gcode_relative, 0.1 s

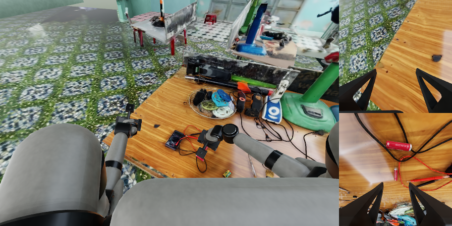R 468 -161 62, 18 -12 -98, 58 81 1, 57. L 587 287 121, 74 15 -66, 1 -98 -21, 89. Base. Camera 64 58 739, 70 -1 -72, -1 -100 0

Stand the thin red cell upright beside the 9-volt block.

T1 G91 G1 X0.6 Y-1.8 Z-3.1 A-0.6 B-0.5 C0.0 S58.4
